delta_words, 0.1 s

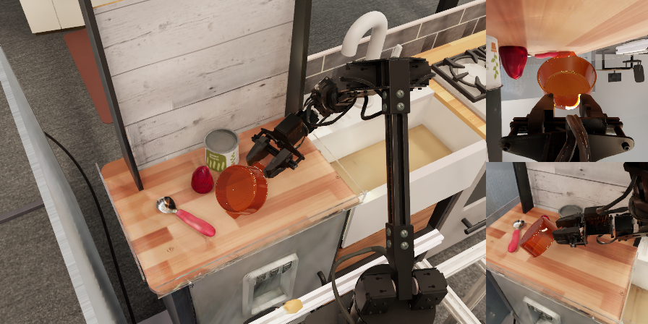R 32 603 515, -70 20 -69, 70 -3 -72, 30. Camera 682, 0 76 65, 100 0 0

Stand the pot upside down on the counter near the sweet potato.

R right 4 down 24 away 9 tipaway 3 ccw 2 close 11
